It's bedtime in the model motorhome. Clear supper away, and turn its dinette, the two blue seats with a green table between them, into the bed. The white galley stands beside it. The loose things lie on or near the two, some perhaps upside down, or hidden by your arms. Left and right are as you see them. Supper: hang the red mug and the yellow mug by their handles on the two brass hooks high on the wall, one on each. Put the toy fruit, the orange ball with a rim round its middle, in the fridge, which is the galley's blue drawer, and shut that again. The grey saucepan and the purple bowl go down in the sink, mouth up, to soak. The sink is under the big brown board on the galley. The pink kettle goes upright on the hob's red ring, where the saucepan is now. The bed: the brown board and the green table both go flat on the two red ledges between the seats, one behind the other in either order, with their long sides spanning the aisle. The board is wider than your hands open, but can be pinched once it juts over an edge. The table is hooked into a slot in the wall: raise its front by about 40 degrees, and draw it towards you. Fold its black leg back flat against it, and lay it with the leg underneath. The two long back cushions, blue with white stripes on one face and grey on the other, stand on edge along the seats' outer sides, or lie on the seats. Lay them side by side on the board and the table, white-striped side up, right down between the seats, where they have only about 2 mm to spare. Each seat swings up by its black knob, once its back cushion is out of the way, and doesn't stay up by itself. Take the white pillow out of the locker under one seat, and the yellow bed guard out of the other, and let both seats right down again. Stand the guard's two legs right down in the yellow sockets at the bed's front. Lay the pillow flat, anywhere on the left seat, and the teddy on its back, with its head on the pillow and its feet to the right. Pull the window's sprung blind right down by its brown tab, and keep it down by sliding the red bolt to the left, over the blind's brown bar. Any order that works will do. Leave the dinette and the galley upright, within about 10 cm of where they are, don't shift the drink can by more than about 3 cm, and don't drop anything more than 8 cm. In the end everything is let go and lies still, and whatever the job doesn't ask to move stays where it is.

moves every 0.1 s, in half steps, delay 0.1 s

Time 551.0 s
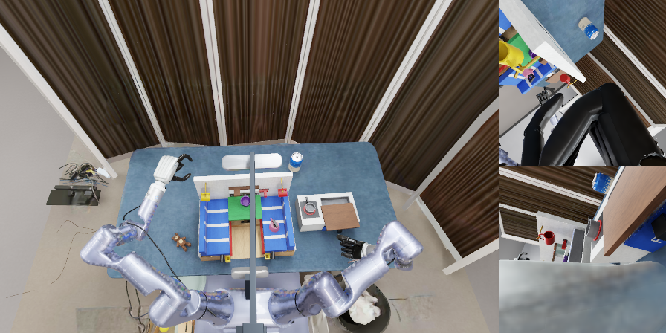C560 R597812344433510573525596510035e610704307 L441753397587545522511439579049e399704308

R504530524483516521500
R502524519485514517500
R501520516487512512500
R499512506493504505500
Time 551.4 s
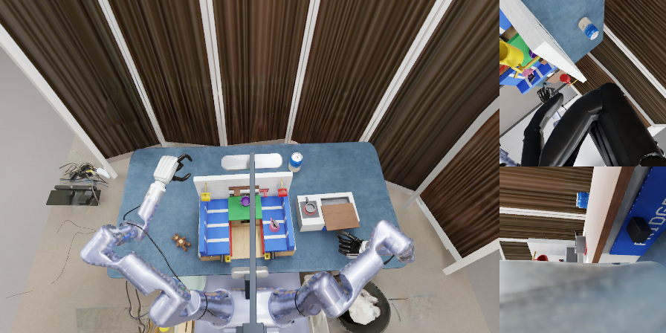C560 R599817350443511581512599495035e609714312 L441753397587545522511439579049e399704308

R496510507495502506500
R500510509494506508500
R499512506494506508500
R502512505492508507500
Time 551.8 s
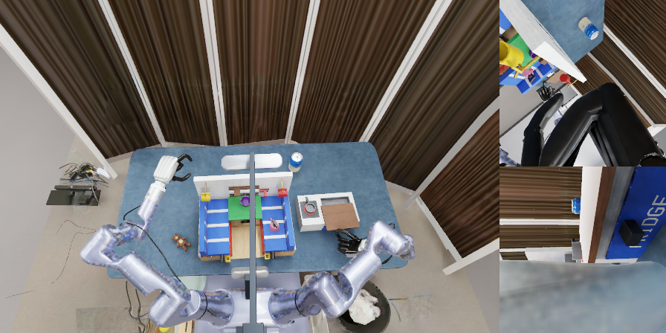C560 R600819352446512583507599491035e609719313 L441753397587545522511439579049e399704308

R502512505492508507500
R502512505492506507500
R499508502496502504500
R496504498
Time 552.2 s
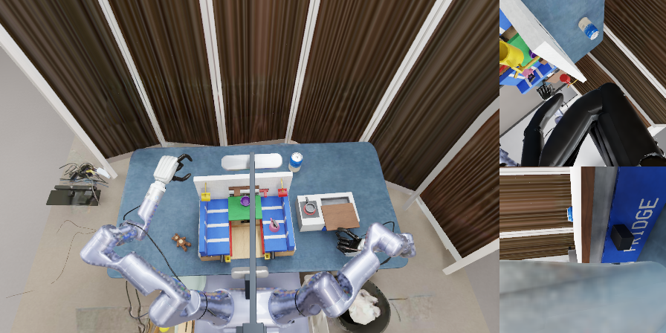C560 R601821354450514586502599485035e609724313 L441753397587545522511439579049e399704308

R497502496
R497502496
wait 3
R489504517500498500500
R481506533500496500500
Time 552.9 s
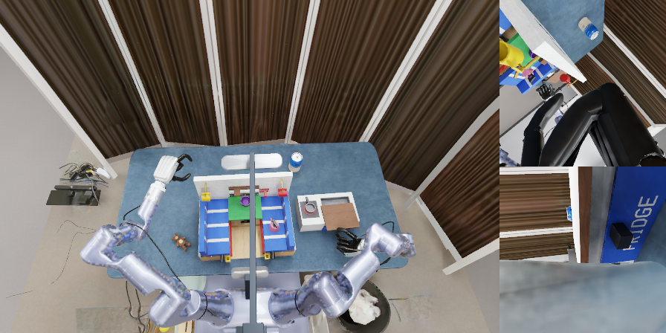C560 R600822354450514585501599485035e609724314 L441753397587545522511439579049e399704308

R476504539500494500500
R484504523
R491502509500496500464
R496500503500498500464
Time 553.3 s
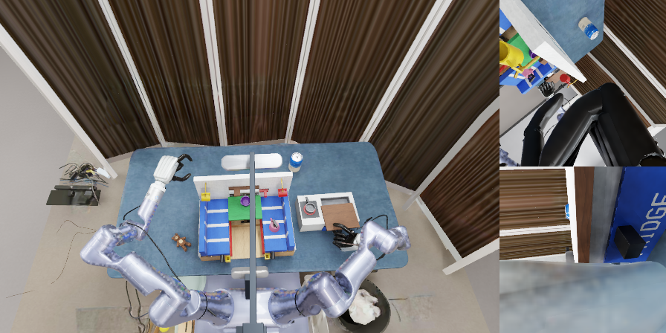C560 R597823359448514584502599485023e606727316 L441753397587545522511439579050e399704308

R499498502500500500494
R499500502500500500495
R499500502500500500495
hold
R500474500
R500450500
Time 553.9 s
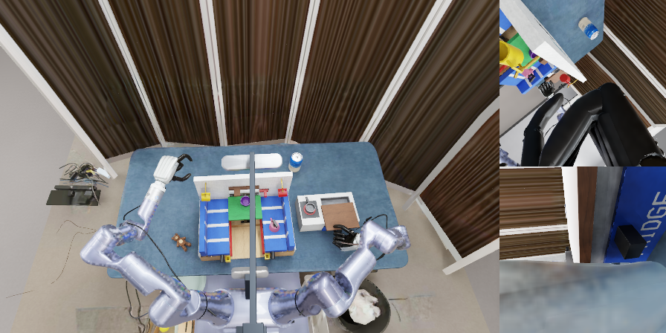C560 R597822359447514584502599484010e606726317 L441753397587545522511439579050e399704308

R504460506
R500486504
hold
hold
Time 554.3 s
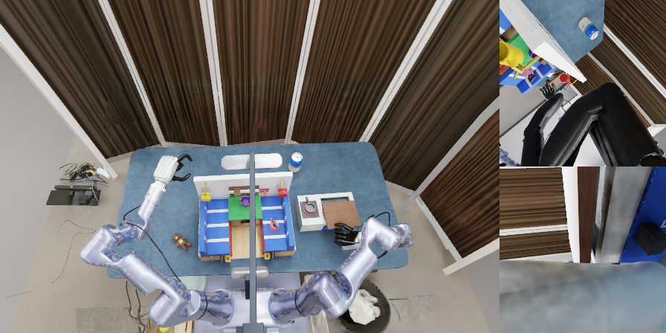C560 R597817359447514584502599484010e606720317 L441753397587545522511439579050e399704308

R501498503
R501498503
R502498501
R502498501
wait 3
R465470507511506510495
R430442514522510518495
R413430521526514524495
R418430521526516524495
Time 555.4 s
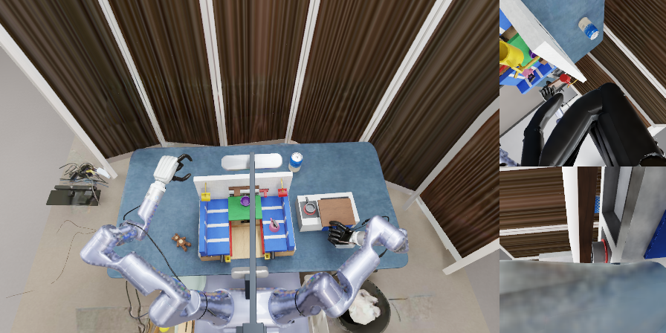C560 R587809361450501586493600495010e607714315 L441753397587545522511439579050e399704308

R418432517524516523495
R420434516522516522495
R420434516523516525495
R420434516523516525495
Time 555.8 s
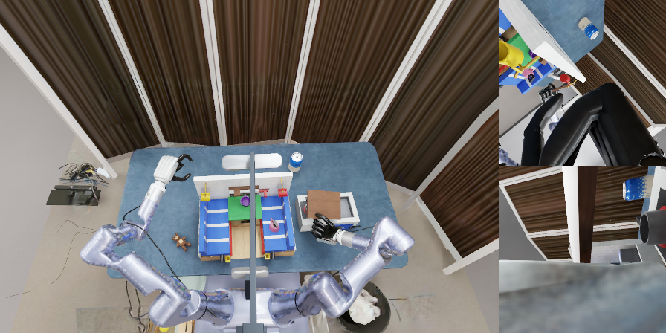C560 R569794364460476588477596516010e609708311 L441753397587545522511439579050e399704308

R420434516521516524495
R419432518523516525495
R416442511525512522495
R411448507527510518495
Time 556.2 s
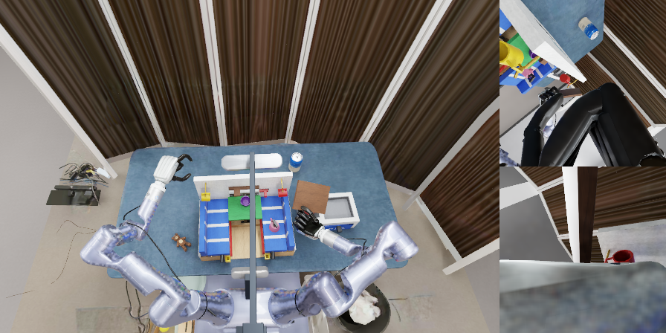C560 R552780368473454584466587536010e611712308 L441753397587545522511439579050e399704308

R420466503529504505495
R430482496529498496495
R462494496516500499495
R465498494516498495495
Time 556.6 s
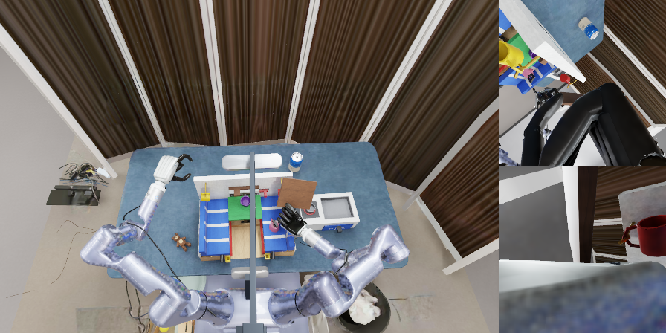C560 R536774368473437573465577554010e611724310 L441753397587545522511439579050e399704308

R455500491526494484495e485538517
R447502489526492484495
R447504489527490482495
R448506487527490482495
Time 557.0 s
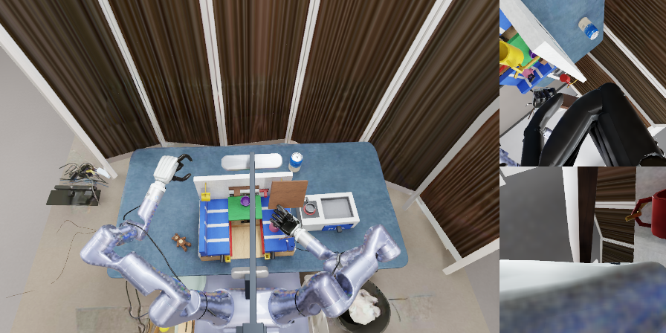C560 R527775365461429558471569566010e609732313 L441753397587545522511439579050e399704308

R448502487527492482495
R448504487527492482495
R447504489527492482495
R442512482519492480495
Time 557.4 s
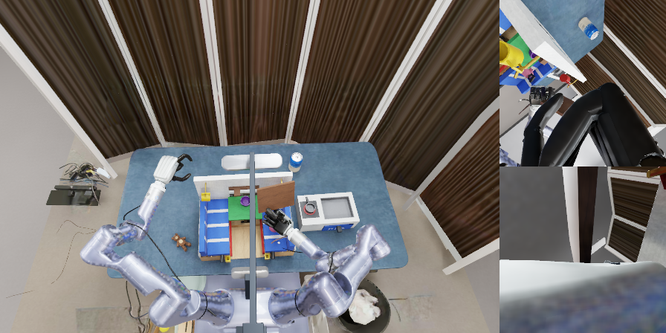C560 R516776363446426540477558578010e604738316 L441753397587545522511439579050e399704308

R438518476512492481495
R448516478507494486495
R454524475488498492495
R457536470473504495495
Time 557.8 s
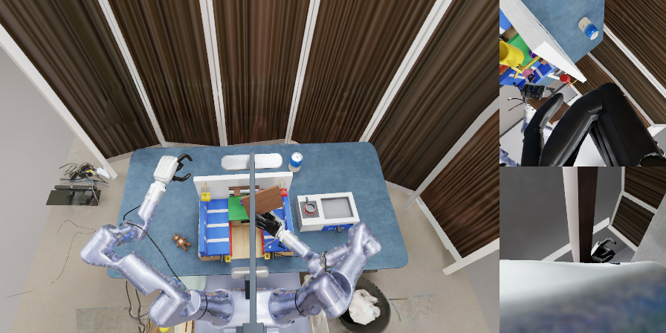C560 R506781359434431531481555581010e600743319 L441753397587545522511439579050e399704308

R466528474477502497495
R479526480475504501495
R481530479468508502495
R476534472462508504495
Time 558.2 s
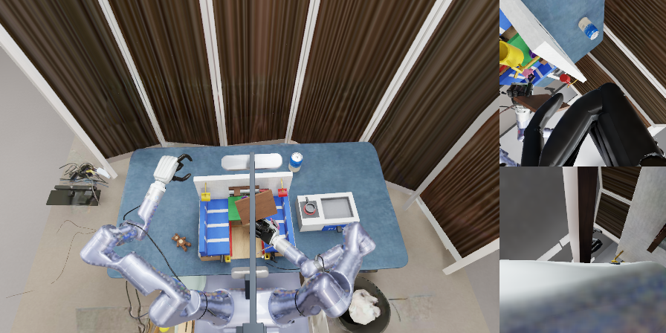C560 R500787354434440545486570570010e596746321 L441753397587545522511439579050e399704308

R477532475462508504495
R479534474463508502495
R479534474463508502495
R479534474462508504495
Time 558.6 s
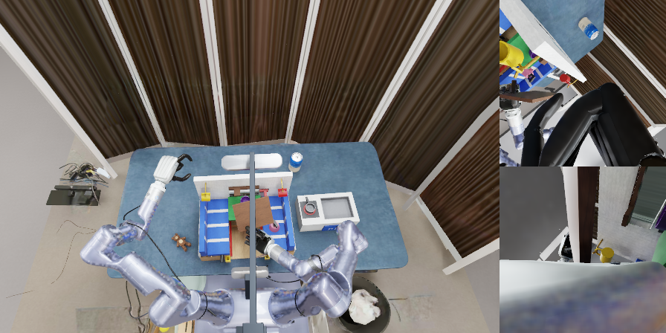C560 R496795349438455564489586550010e591748323 L441753397587545522511439579050e399704308

R478532473462508504495e479510507
R478532473463508502495
R478532473462508504495
R478534473462508504494
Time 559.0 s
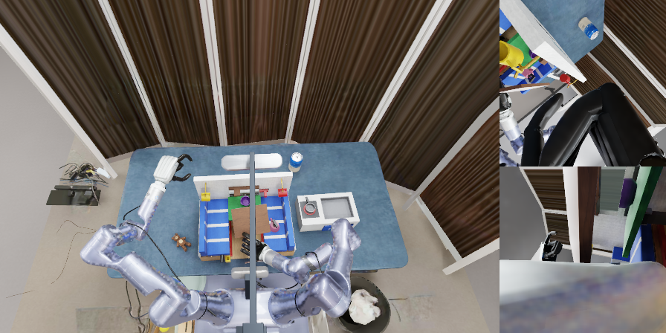C560 R493803344443473578490596526010e586749325 L441753397587545522511439579050e399704308

R477534470462506501494
R478532473463506502494
R480528477470506503494
R488520485479504501494
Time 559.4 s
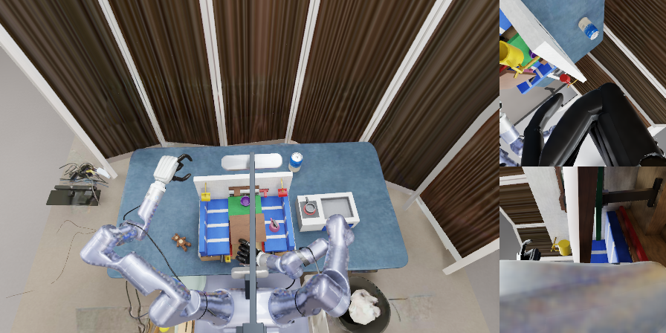C560 R489810339448494585490600500010e582748328 L441753397587545522511439579050e399704308

R488516487486502502494
R491516491488502501494
R492516494490502502494
R491514491492502503494e500512496
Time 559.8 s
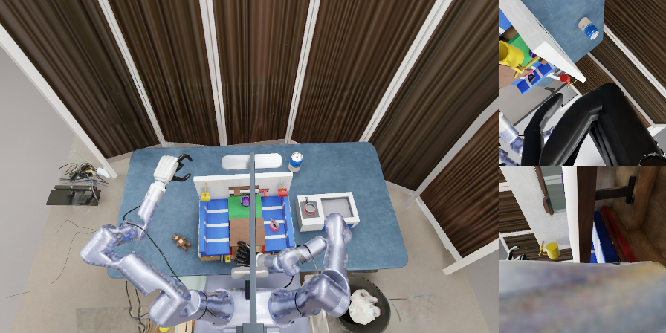C560 R488814338450503586490599491010e580747329 L441753397587545522511439579050e399704308

R491514487490502502494
R493514487490500502494
R492510494493500501494
R496508496
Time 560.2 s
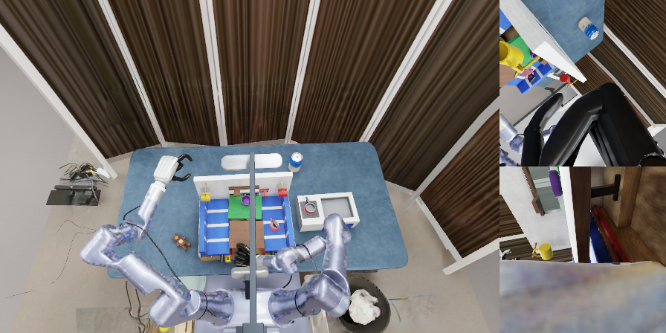C560 R487817336451508587490598485010e579748329 L441753397587545522511439579050e399704308

R495502497
R496500496
R497498496
R497498496
R497498496
R497498496
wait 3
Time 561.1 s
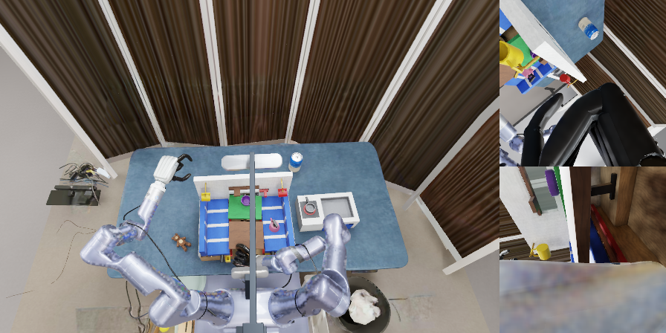C560 R486817336451509586489598484010e579748329 L441753397587545522511439579050e399704308

hold
R498500499499496502494
R496500498497492501494
R501508503
R499512502
R499514497
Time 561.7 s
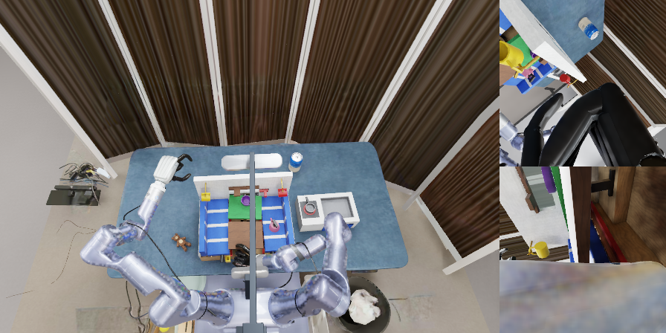C560 R486818336448509585490598483010e580747330 L441753397587545522511439579050e399704308

R499514497
R499516497
R500516500
R499514497
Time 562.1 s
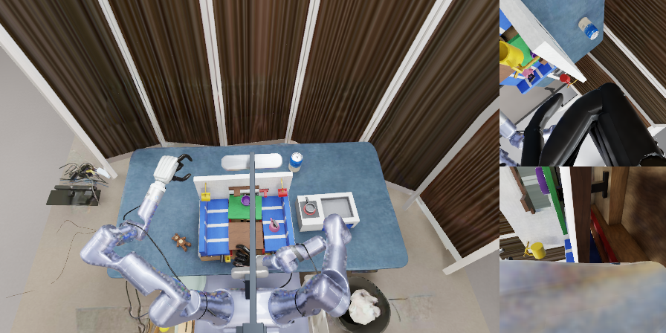C560 R486821336448509585490598483010e580748329 L441753397587545522511439579050e399704308

R505508498
R510504498
R513502502
R508506502500498496494
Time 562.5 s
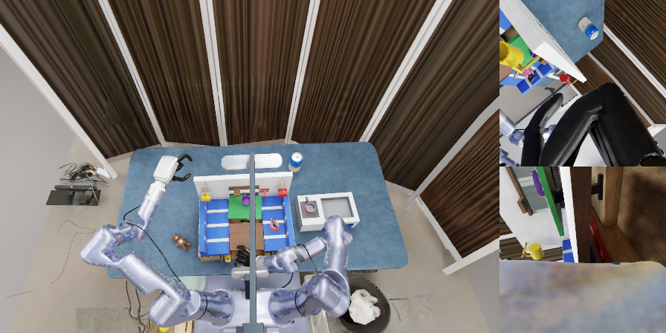C560 R487823335448509585489598483010e580749328 L441753397587545522511439579050e399704308

R504512502501498489494
R504518502503500486494
R503514504501500489494
R503512504500500491494
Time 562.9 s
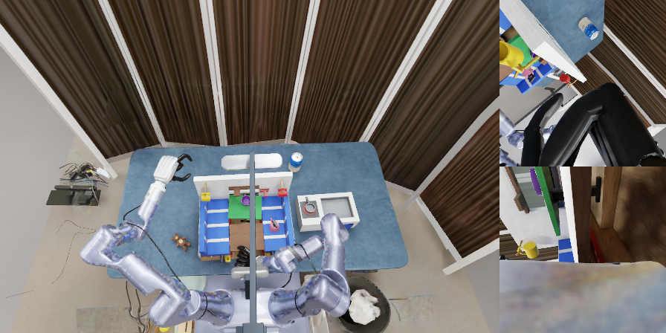C560 R488825335448512584496598483010e577748330 L441753397587545522511439579050e399704308

R501514503502500492494
R500516504502500492494
R501516503
R500516500
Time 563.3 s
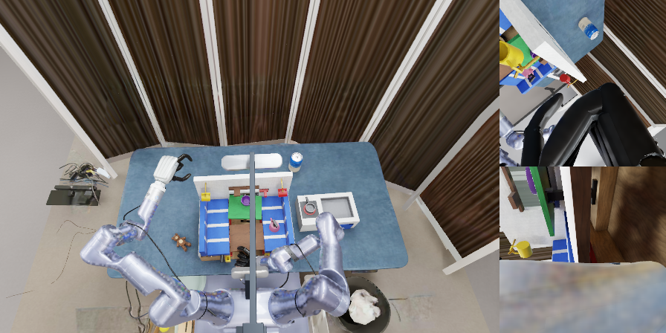C560 R488827336448514584501599484010e573748331 L441753397587545522511439579050e399704308

R498516499
R498510499
R500510500
R501514498
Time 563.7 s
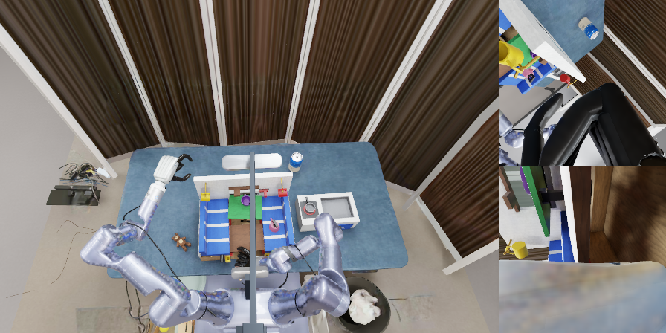C560 R488830336449514585501599484010e572750331 L441753397587545522511439579050e399704308

R501516498
R501512498
R500500500
R500500500500500500494
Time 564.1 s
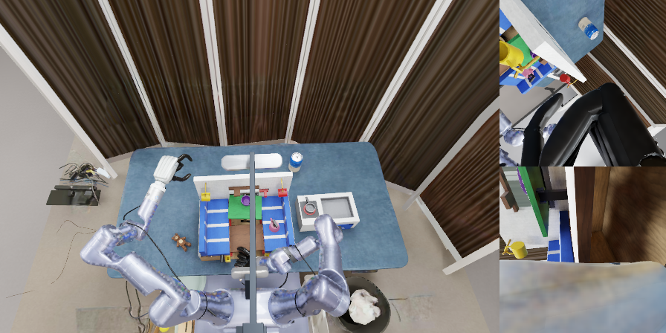C560 R487831336448514585501599484010e573751330 L441753397587545522511439579050e399704308

hold
hold
hold
hold
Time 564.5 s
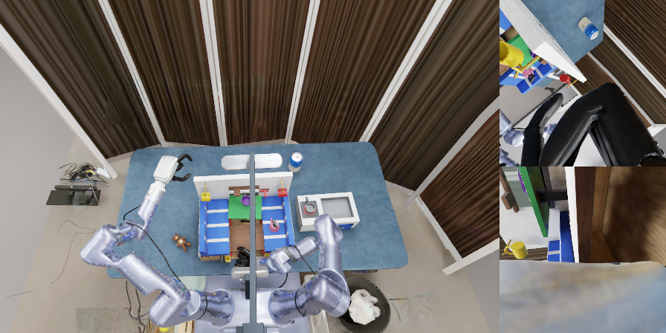C560 R487831336449514585501599485010e573751330 L441753397587545522511439579050e399704308

R501502498500500500530
R501502498500500500530
R500500500500500500518
R499500502500500500506
hold
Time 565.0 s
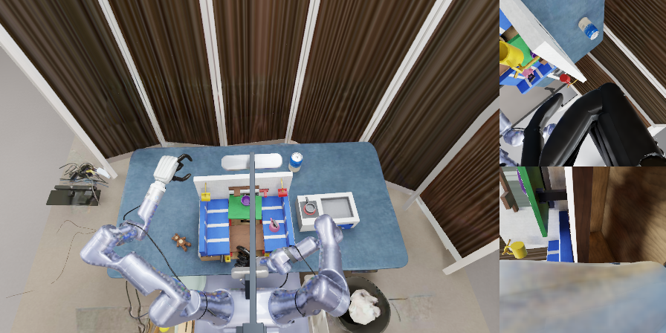C560 R487831336449514585501599484028e573751330 L441753397587545522511439579050e399704308

hold
hold
R506496474499484502500
R516494445499466502500
R518478455485474508538
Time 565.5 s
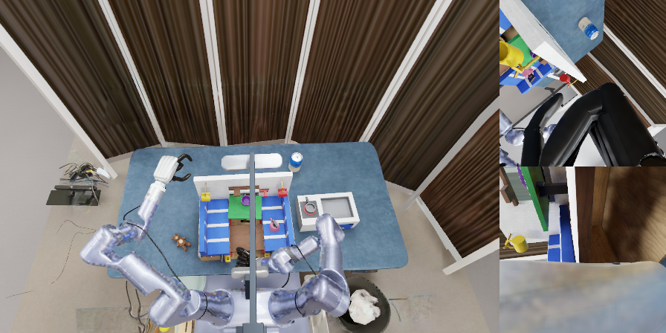C560 R488830332441513580501599485029e575748330 L441753397587545522511439579050e399704308

R508458479474484516538
R498444495470490521519
R498442499468496520506
R497440501468496520500
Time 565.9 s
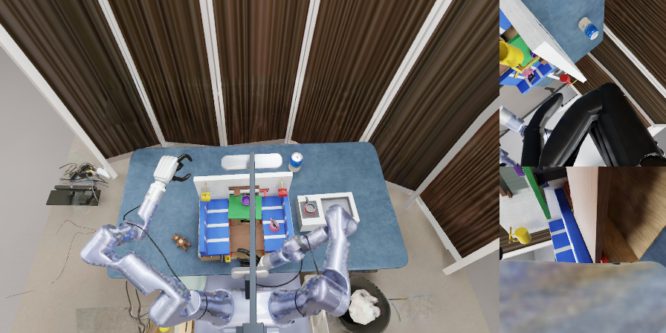C560 R489822327431519569493594467063e580733333 L441753397587545522511439579050e399704308

R497440501466496519500
R500444509466498519500
R498444513466498519500
R501454530466504514500
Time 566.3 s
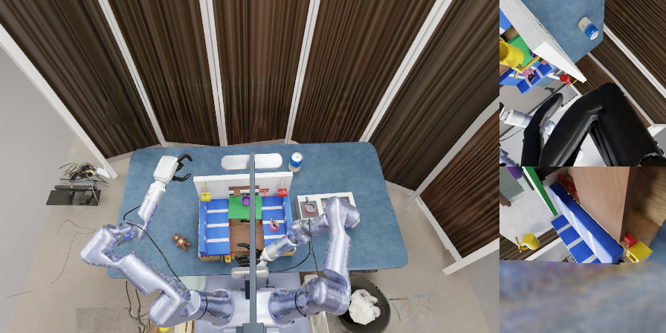C560 R488810329427526563481581444063e577718335 L441753397587545522511439579050e399704308

R501462543467508512500
R507482557473512504500
R509500563477514497500
R504504554482514495500
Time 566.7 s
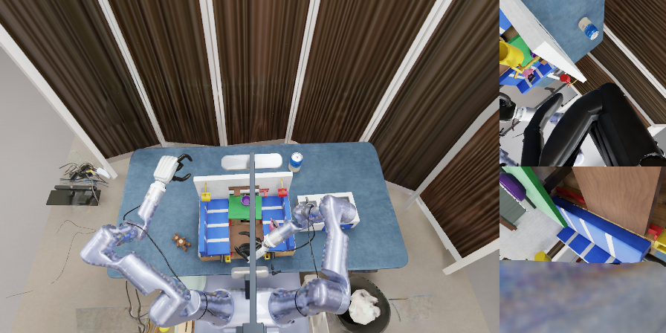C560 R489804339430536562472565430063e573715336 L441753397587545522511439579050e399704308

R506504555481516497500
R508506560479520498500
R507504548485516499500
R508502542483520503500
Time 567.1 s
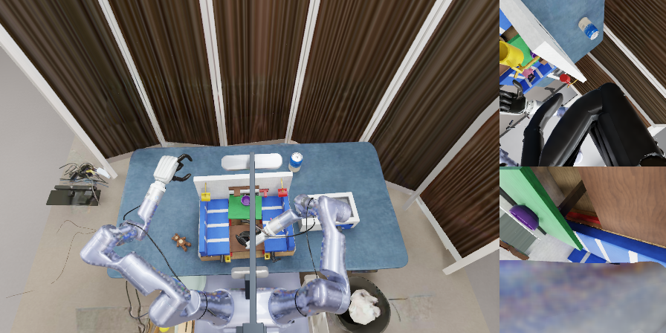C560 R491805352439546565464556426063e570718337 L441753397587545522511439579050e399704308

R512502551479526503500
R513498554477530506500
R512494548478530509500
R512494544478530509500
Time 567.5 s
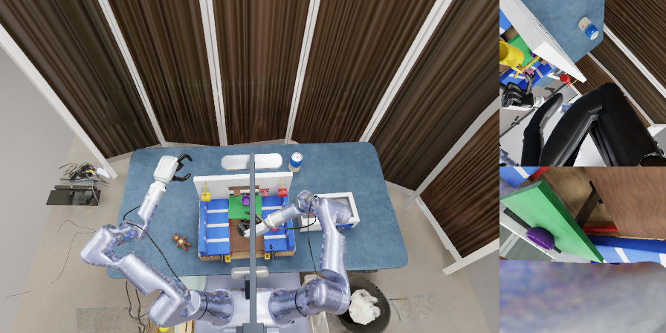C560 R493805362451555567448543426063e572721337 L441753397587545522511439579050e399704308

R512492544479530512500
R511492541479532512500
R512492539479532512500
R508494524487518507500
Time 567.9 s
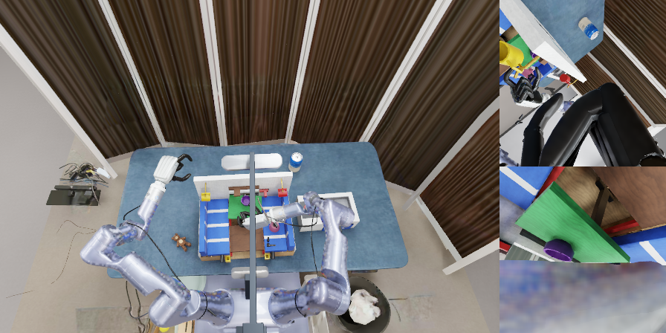C560 R495803371461563568430527434063e575724336 L441753397587545522511439579050e399704308

R509496522491516504500
R508494524487520507500
R510494525487520507500
R508498515492512503500
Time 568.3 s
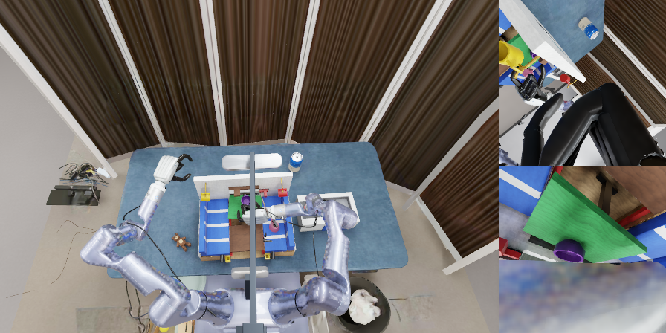C560 R496802376467567567420518442063e577725335 L441753397587545522511439579050e399704308

R507498513494510504500
R506496514494510504500
R508498515492512503500
R506496514492512503500
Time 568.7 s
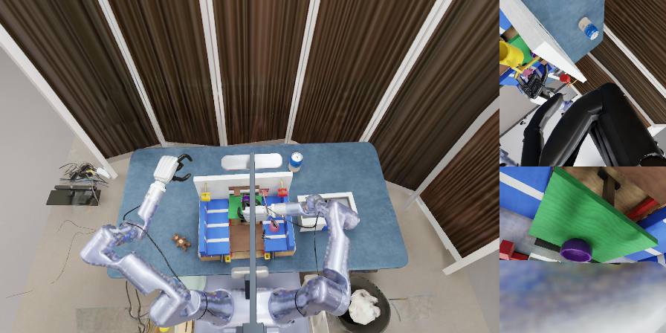C560 R497801379470569566416514448063e579726335 L441753397587545522511439579050e399704308

R507498517494512504500
R506498514494510504500
R505500507495506502500
hold
